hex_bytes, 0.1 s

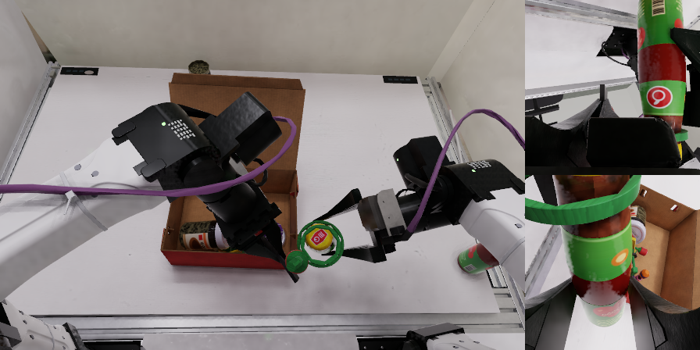R 121 504 181, -94 31 -17, -25 -26 93, 52. L 39 468 146, 48 87 -13, 79 -35 50, 5. Camera 702, 3 86 51, 100 -4 0

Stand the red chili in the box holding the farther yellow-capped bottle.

800800800800800800E168128008228007FB810FFF
